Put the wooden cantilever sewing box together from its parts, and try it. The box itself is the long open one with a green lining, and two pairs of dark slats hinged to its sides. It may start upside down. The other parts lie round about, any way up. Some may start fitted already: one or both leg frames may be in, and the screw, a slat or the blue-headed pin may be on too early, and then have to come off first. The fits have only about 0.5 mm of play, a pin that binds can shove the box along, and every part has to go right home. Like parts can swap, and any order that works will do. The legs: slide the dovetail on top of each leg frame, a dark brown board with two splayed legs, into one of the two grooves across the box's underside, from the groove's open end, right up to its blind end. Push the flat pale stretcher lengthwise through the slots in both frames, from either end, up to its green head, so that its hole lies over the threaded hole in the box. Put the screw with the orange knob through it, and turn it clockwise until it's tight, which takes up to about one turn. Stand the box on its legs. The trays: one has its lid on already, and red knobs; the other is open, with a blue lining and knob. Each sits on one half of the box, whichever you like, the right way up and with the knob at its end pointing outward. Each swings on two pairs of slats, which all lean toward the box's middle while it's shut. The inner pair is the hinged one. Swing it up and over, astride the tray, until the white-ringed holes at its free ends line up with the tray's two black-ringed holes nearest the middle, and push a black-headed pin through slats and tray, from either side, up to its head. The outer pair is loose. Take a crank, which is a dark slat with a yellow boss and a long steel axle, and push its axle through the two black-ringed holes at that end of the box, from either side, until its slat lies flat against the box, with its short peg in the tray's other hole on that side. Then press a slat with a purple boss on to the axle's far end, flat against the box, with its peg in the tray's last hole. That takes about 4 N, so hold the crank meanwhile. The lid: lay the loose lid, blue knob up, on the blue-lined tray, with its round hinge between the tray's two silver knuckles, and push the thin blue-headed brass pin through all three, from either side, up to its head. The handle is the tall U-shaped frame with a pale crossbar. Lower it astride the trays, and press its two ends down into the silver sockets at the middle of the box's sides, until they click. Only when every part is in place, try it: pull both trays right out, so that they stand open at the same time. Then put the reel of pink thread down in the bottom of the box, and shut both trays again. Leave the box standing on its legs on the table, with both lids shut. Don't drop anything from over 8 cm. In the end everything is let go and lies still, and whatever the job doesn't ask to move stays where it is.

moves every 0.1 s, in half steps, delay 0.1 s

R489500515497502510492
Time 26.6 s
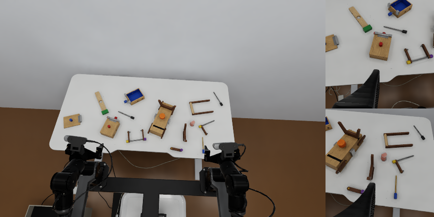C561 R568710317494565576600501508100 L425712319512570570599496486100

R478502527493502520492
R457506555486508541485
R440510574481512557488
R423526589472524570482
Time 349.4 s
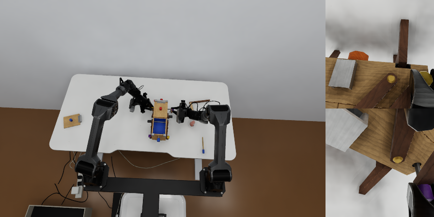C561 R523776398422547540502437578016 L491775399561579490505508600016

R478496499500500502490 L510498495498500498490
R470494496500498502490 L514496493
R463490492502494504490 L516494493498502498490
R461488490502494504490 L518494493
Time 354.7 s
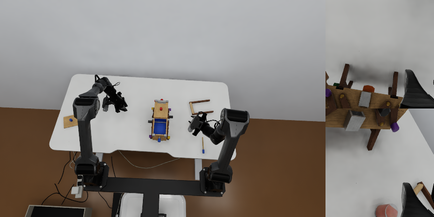C561 R554761374455558567545450574028 L446770395542591493494511599028

R624460423482572497500 L327518484504492532506
R614468425482568499500 L327518484504494532506
R591478441484554499500 L327518484504494534505
R569484452486542501500 L327516482504494534500
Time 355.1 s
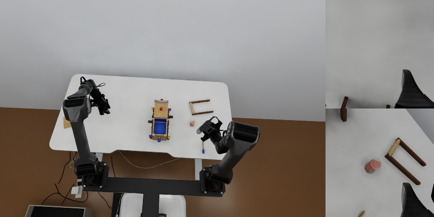C561 R572753362484565574569454556028 L418774393526596495486509599034

R544494469490526501500 L327516482502494534500
R523500483494514502500 L327518482502494534500
R512502491496508500500 L327520484502492534500
R510500495 L327524486502492534500
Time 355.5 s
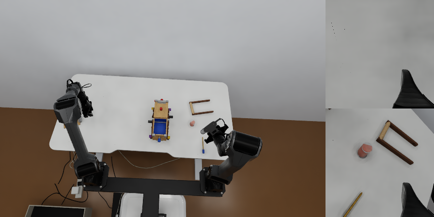C561 R578752357493568573575456549028 L391776389509600496481506598036

R508500496 L339522489502492530500
R506502496 L353520490502494528500
R502502498 L387516492503496522500
L414514497503496518500
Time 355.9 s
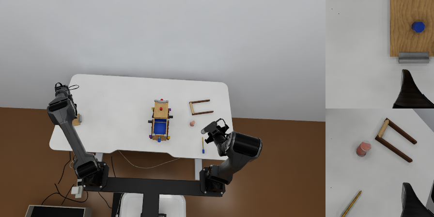C561 R579752357495569572576456548028 L366779386494600496475503597036

L450510503503498512500
L476506505502500506500
L490504507
L494504506
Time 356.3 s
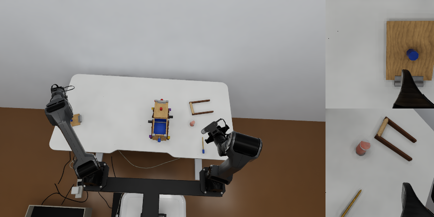C561 R579752357495569572576456547028 L358780385488599496473501596036

L494504506
L494506506
L496504504
L496502502
L498500502
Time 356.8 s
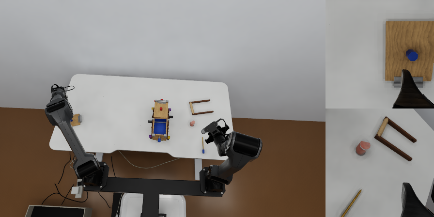C561 R579752357495569572577456547028 L358780386488599496474501596036

hold
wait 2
L498512498
L496522498
L494540498
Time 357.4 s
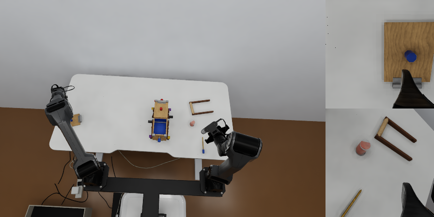C561 R579752357495569572577456547028 L357782386488599496474500597036

L490552497
L488556499
L488556501
L490544503
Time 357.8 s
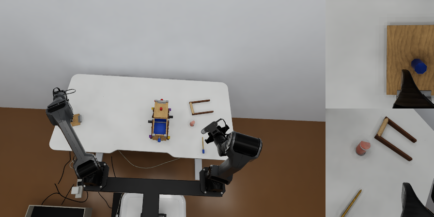C561 R579752357495569572577456547028 L356790385488599496474501597036

L492534502
L496518504
L496508504
L498500504
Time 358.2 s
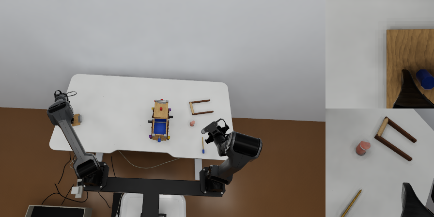C561 R579752357495569572577456547028 L355795385488599496475500597036

hold
hold
L498500502502498502465
L498500502502498502465
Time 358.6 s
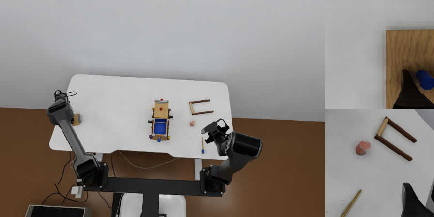C561 R579752357495569572577456547028 L355795385488599496475500597029

L500500502502500502480
L502500500500500500487
L502500500500500500487
L502500500500500500487
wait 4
L502484500
L502470500
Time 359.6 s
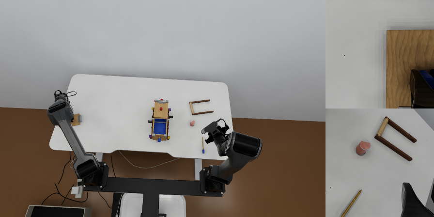C561 R579752357495569572577456547028 L355795385487599497474500597015

L508436498500504500490
L510404499500508500490
L528368494500524498490
L543348488500538498490
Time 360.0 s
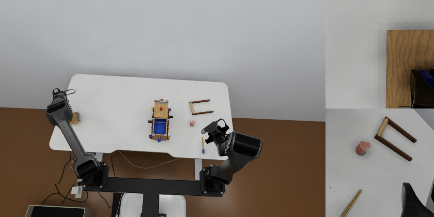C561 R579752357495569572577456547028 L355786385486599499476498597015

L567342482500548496490
L585346481500552496490
L611364480498556494490
L629382475498556494490
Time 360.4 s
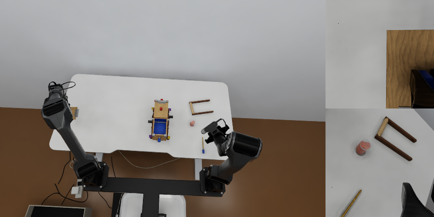C561 R579752357495569572577456547028 L364761383486599504500496600015

L649412473498556494490
L661434471498556496490
L669458470500556496490
L671474472500556496490
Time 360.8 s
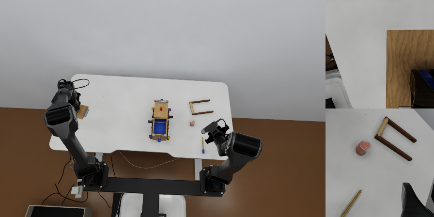C561 R579752357495569572577456547028 L387747379490599507530496595015

L671486474502554496490
L671490480504554498490
L669490480504554498490
L669490478504554498490
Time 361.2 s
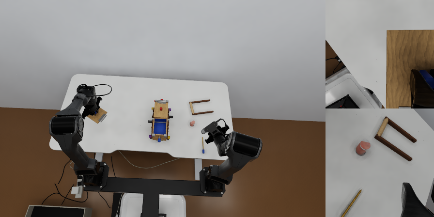C561 R579752357495569572577456547028 L415745374494599510558495581015

L667490478504552498490
L667492476504552498490
L667492476504552498490
L665492477504552498490
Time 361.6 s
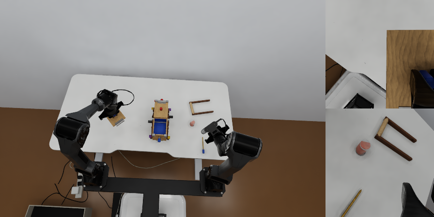C561 R579752357495569572577456547028 L442745370499599512580493560015

L667492478504552498490
L669494480502552500490
L669494478502552500490
L667494476502552500490
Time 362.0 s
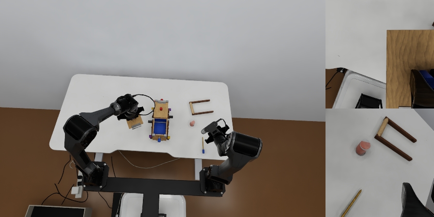C561 R579752357495569572577456547028 L470744366505599515594490533015

L663496473500554502490
L663498471500554504490
L625514477500544504490
L587528481498532504490
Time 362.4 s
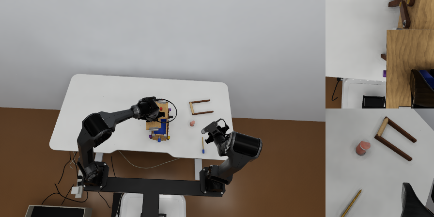C561 R579752357495569572577456547028 L500745363511598515599488503015

L541534488498518504490
L520530495498510502490
L510516497
L508506500
